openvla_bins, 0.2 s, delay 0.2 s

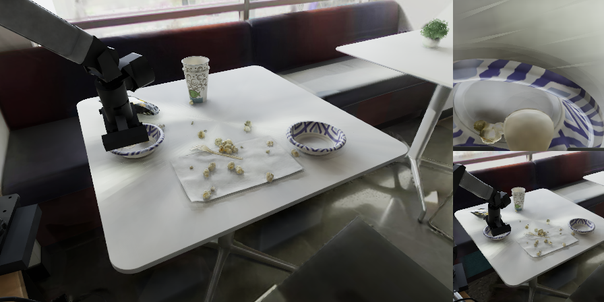R -270 -61 770, -8 59 80, -92 27 -28, 11. Camera 443, -2 -82 -58

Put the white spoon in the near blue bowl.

128 128 128 128 128 128 16
